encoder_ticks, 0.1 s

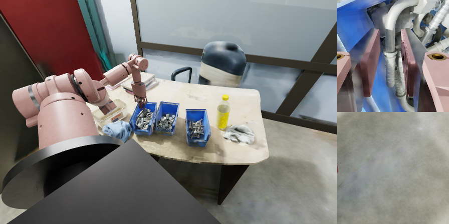R joints -101 83 115 -97 31 45 -16, 583 -455 9, 75 0 -67, 2 -100 2, 81. L joints -99 -51 77 -85 -45 101 -19, 444 690 98, 1 0 -100, 30 -96 0, 17. Torso joints 162. Base. Head 44 42. Camera 41 39 724, 53 53 -67, 70 -71 -1
899,2993,3360,939,2399,2556,1865,81,925,1473,2925,1086,1531,3202,1831,17,162,0,0,2048,2553,2525

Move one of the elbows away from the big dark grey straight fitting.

899,2993,3360,939,2399,2556,1865,81,925,1472,2925,1087,1533,3198,1832,17,162,0,0,2048,2551,2525
